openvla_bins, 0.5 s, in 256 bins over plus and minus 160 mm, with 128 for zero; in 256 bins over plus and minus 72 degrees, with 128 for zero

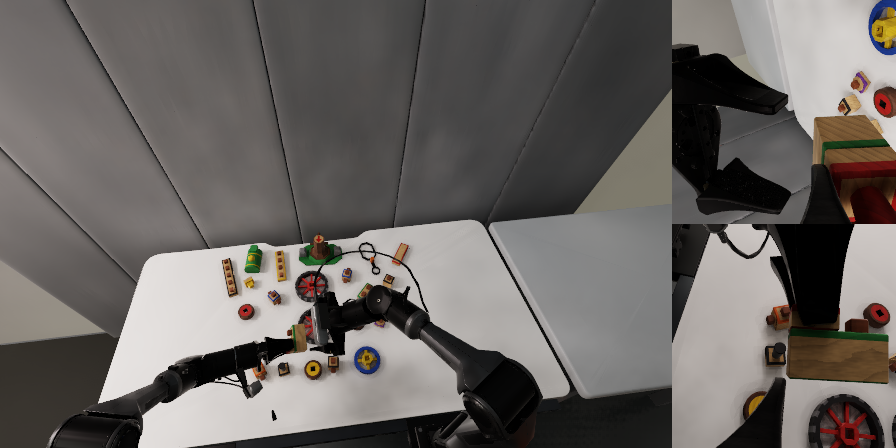R -56 261 786, -72 44 53, -17 -86 49, 77. L -119 302 792, 91 -9 41, -31 51 80, 31. Camera 1007, -3 -65 -76

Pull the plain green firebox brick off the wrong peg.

128 128 128 128 128 128 197 128 128 129 128 128 129 0
